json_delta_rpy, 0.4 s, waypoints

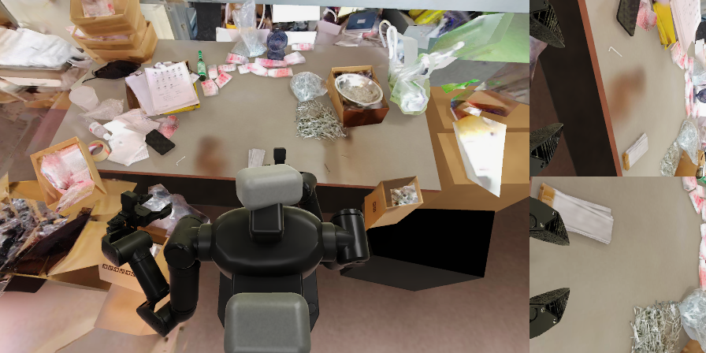R 451 -47 90, 72 2 -69, 1 -100 -2, 56. L 268 436 142, 75 -34 -58, -40 -92 2, 92. Camera -192 -2 1231, 46 1 -89, -1 -100 -1

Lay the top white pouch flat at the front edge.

{"right": {"position": {"x": 43.5, "y": 84.7, "z": -38.7}, "rotation": {"roll": -1.2, "pitch": 11.8, "yaw": -2.7}, "grip": 0.39}}
